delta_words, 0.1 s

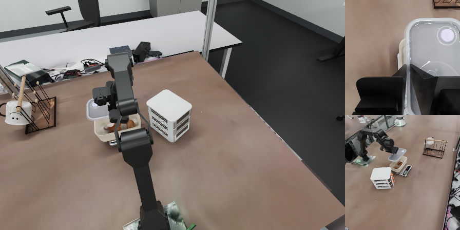R -232 539 491, -42 91 -4, -28 -9 95, 5. Camera 736, 0 74 67, 100 0 0

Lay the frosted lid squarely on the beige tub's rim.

R down 15 tipnear 1 tipright 1 close 5
